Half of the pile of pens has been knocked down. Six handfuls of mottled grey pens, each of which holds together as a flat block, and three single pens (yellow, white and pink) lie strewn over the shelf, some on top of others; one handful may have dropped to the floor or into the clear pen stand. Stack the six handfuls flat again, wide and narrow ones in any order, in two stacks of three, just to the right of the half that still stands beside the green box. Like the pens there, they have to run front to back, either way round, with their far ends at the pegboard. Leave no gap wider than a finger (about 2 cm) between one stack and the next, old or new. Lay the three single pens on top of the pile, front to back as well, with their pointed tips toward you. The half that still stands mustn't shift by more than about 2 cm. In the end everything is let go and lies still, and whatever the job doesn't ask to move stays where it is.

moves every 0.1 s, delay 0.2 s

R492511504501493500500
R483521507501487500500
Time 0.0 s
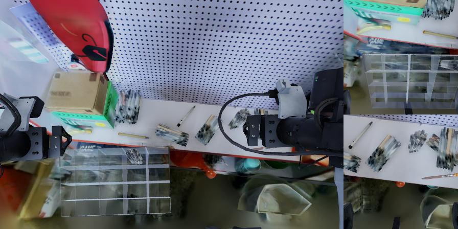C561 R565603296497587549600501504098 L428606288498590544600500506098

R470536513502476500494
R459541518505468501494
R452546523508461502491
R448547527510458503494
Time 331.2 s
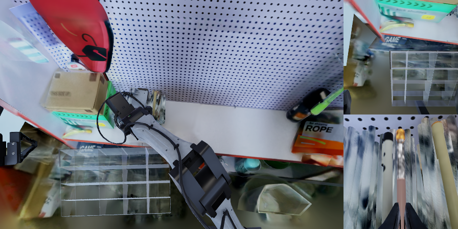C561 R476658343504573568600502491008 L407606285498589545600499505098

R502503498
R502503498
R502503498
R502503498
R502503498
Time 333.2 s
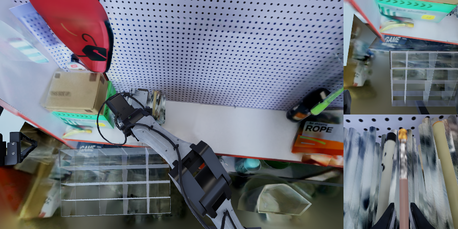C561 R475659343503572570600504491016 L407606285498589545600499505098

R503502498
R503502498
R503502498
R503502498
R502502498
R502502498
R502502498
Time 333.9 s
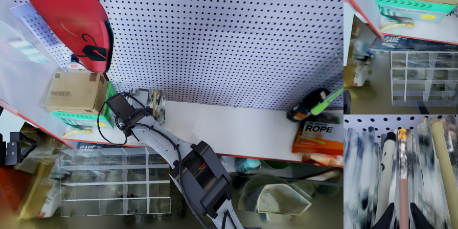C561 R476659343503572570600504491016 L407606285498589545600499505098

R501502498
R501502499
R501502499
R500502499
R500502499
R500502499
R500502499
R500502499
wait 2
R500497499
R500493499
R500488499
R499483500
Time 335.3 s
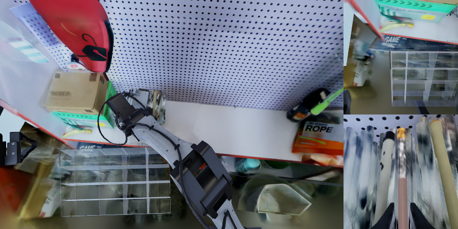C561 R476659342504572569600503491016 L407606285498589545600499505098

R497473501
R496464502503500502500
R498451501505498503500
R499437501507496505500
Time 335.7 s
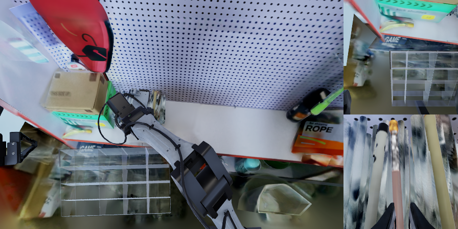C561 R478659340507576564600498491016 L407606285498589545600499505098

R508432498509491507515
R516426498512487509515
R525424498514483510523
R525423501515480512515
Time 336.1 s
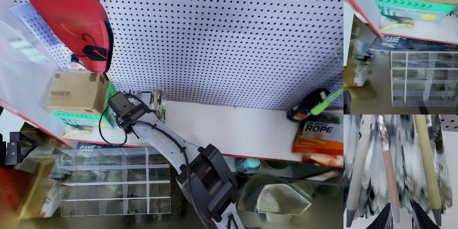C561 R484656333509582556600491497026 L407606285498589545600499505098

R517428505517480512518
R511433507517479512511
R502439510518482511512
R499443513518484510506
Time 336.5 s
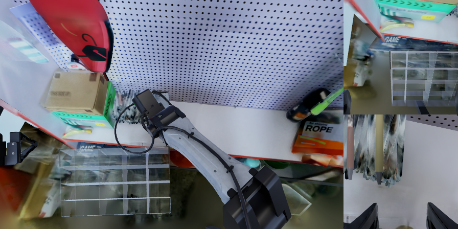C561 R500647324499585552599493512051 L407606285498589545600499505098

R491448518519489510500
R486452522519492510500
R484455524519495510500
R485456525519497510500
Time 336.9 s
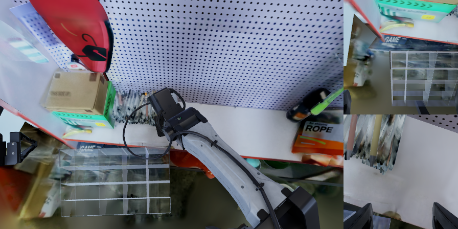C561 R504643320491586550597496525060 L407606285498589545600499505098

R486455526520499509500
R486454526520500510500
R487456526519500509500
R487462524517500508500
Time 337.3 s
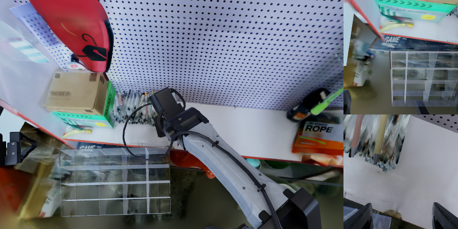C561 R504642320489586550596497528060 L407606285498589545600499505098

R489471522514501507500
R490479518511501505500
R492486513508501504500
R494490509505500503500
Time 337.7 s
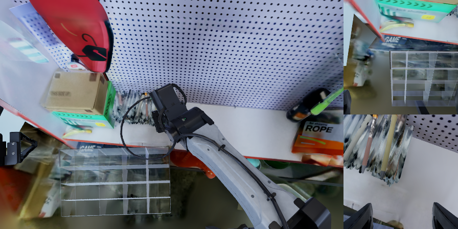C561 R502635324485580558596498528060 L407606285498589545600499505098

R496494506503500502500
R498498503
hold
R500503499
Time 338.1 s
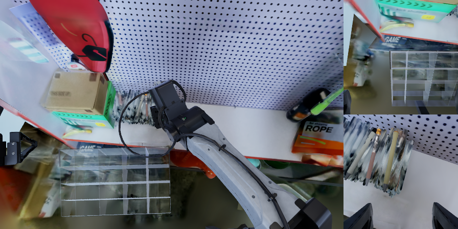C561 R501631327483576563596499527060 L407606285498589545600499505098

R500503498
R500503499
R500503499
R501503499
R500503499
R500503499
R500503498
R497511501498502500500
R493519504496504499500
R488531508494508499500
R484542511492510498500
R482545511492512498500
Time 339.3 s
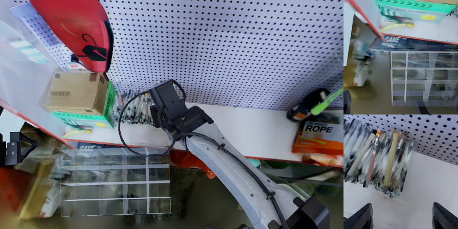C561 R500632328483576563597500526060 L407606285498589545600499505098

R483543510492513499500
R487534509494512500500
R491528506495511500500
R496518502497508500500
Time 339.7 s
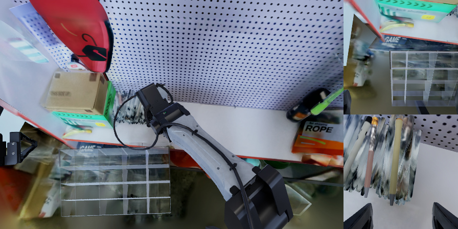C561 R494645332490581558598499518060 L407606285498589545600499505098

R499511500498506499500
R500507498498504499500
R500507499498503499500
R500508498498502499500
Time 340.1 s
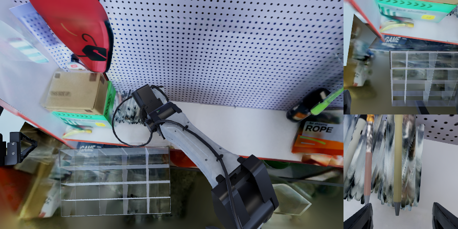C561 R492649333493582557599500512060 L407606285498589545600499505098

R501510497498502498500
R501510497498502498500
R501507498
R501504499
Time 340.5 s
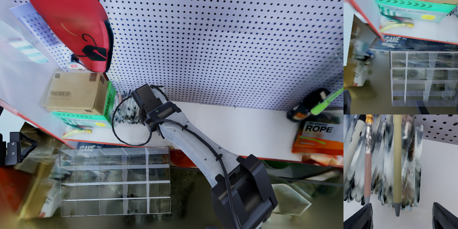C561 R492649333494582556599500511060 L407606285498589545600499505098

hold
hold
hold
hold
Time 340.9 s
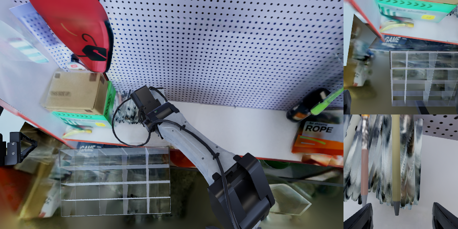C561 R492651333495583555600499510060 L407606285498589545600499505098

R499506501
R499512502
R499517502
R499521502
R500522501
R500520501
R500518501
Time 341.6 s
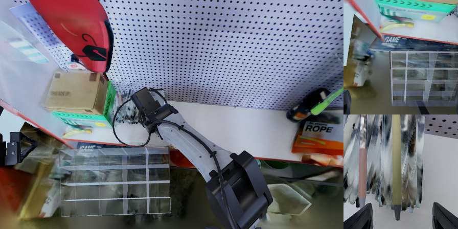C561 R492654333495583555600499509060 L407606285498589545600499505098

R500517501
R500513501
R501510500
R501507500
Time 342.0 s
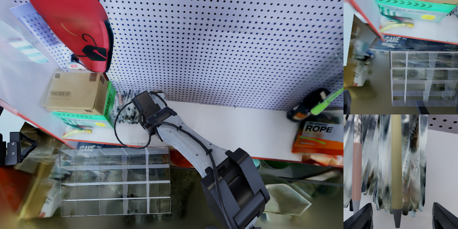C561 R492658334495583555600499509060 L407606285498589545600499505098

R501506499
R502506499
R502506499
R502505499
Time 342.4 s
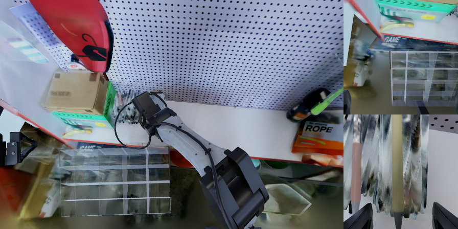C561 R492659334495583556600499509060 L407606285498589545600499505098

R501502500
hold
hold
hold
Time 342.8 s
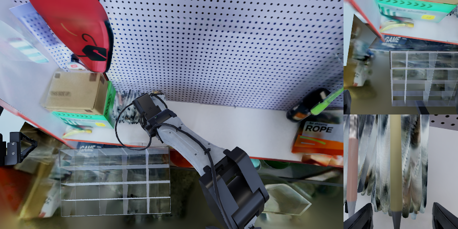C561 R492660333495583556600499509060 L407606285498589545600499505098

hold
R498501500500500500496
R496500501
R494500502
R492499503500501500500
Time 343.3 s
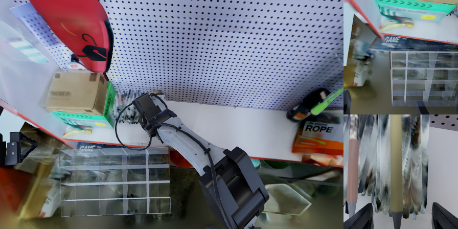C561 R492660334495583556600499509058 L407606285498589545600499505098

R490497504
R489493504501502501500
R489492503
R490492503
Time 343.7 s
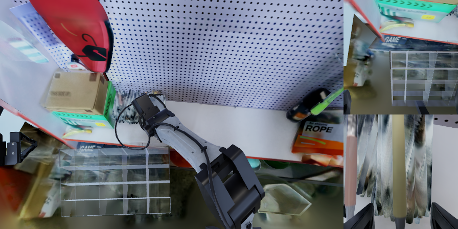C561 R491662334496583555600499509057 L407606285498589545600499505098

R491494502500502500495
R491494502500503500495
R493495501
R494495500
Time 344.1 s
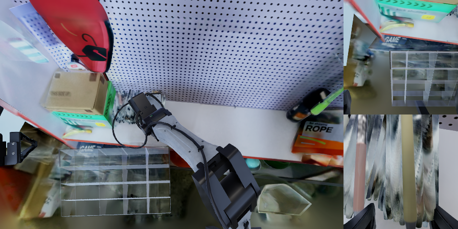C561 R489661335496583555600499508054 L407606285498589545600499505098

R495495500
R495494500
R495495500
R495494500
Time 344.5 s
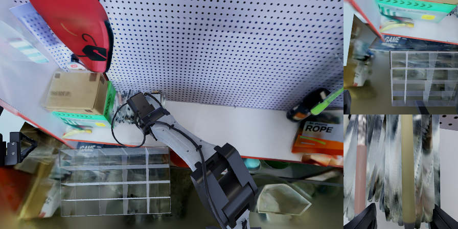C561 R488661335497583555600499506052 L407606285498589545600499505098

R496495500
R497496500
R499498500
hold
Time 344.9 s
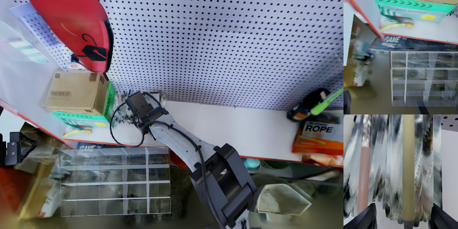C561 R487660335497583555600499506052 L407606285498589545600499505098

hold
hold
R498500501500499500495
R497500501500500500495
R496500501500500500493
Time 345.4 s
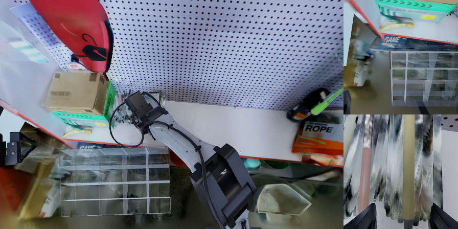C561 R487660335497583556600499506051 L407606285498589545600499505098

R496501500
R497501500
R498501500
hold
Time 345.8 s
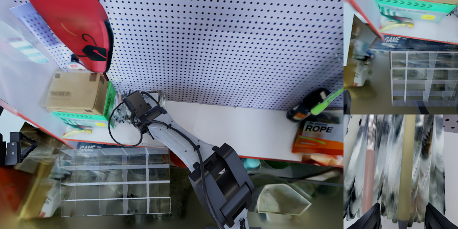C561 R486660335497583556600499506044 L407606285498589545600499505098

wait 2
R499496499
R499491499
R499482498
R500475497
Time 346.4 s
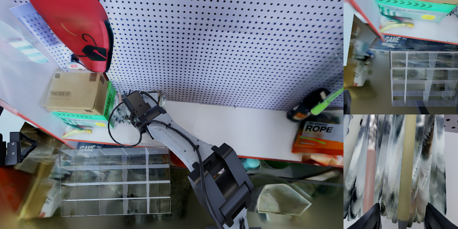C561 R486660335498583556600499506044 L407606285498589545600499505098

R501466494501499500505
R502460491501499500505
R504451486502500500511
R506439482504500501508
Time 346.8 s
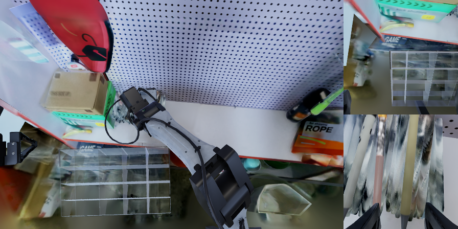C561 R485655335498583555600499506047 L407606285498589545600499505098

R507437482505501502509
R508440483505501502505
R509458489504501501500
R509476492
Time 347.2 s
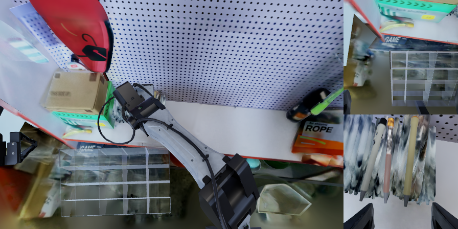C561 R484643331497582556600499508059 L407606285498589545600499505098

R509486494
R508488496
R506487497
R506487497
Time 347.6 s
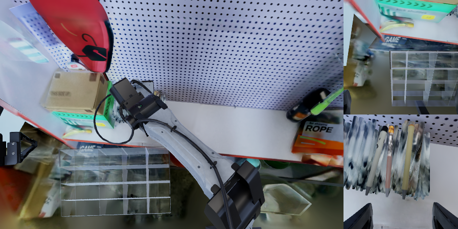C561 R485637330497582557600499507060 L407606285498589545600499505098

R505487498
R504489498
R503496499
R502503499
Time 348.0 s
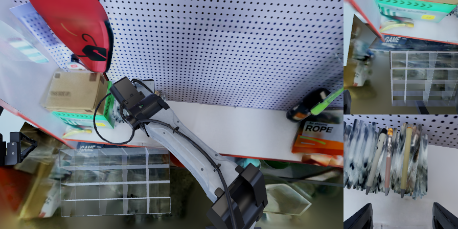C561 R485634329496581559600499507060 L407606285498589545600499505098

R501507500
R501506500
R501505500
R500504500
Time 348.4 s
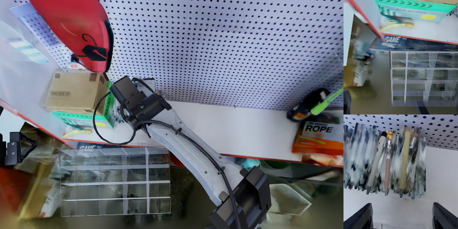C561 R486633329496580559600500507060 L407606285498589545600499505098

R500504501
R500502501
R500502501
R499502501
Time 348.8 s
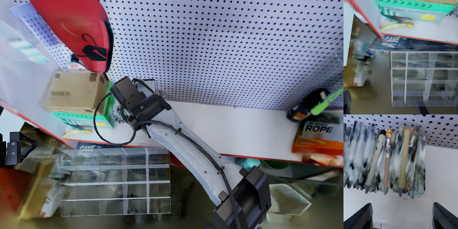C561 R486634329497581559600499507060 L407606285498589545600499505098

R499502501
hold
hold
hold
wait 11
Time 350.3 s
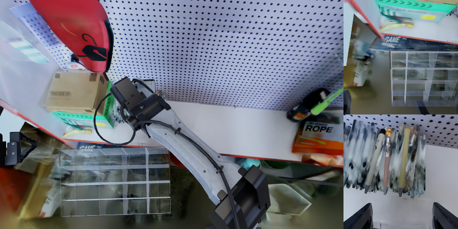C561 R486634329497581559600499507060 L407606285498589545600499505098

hold
hold
hold
hold
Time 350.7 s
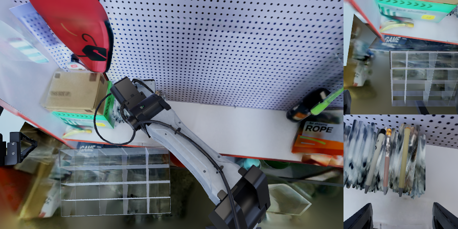C561 R486634329497581559600499507060 L407606285498589545600499505098

done
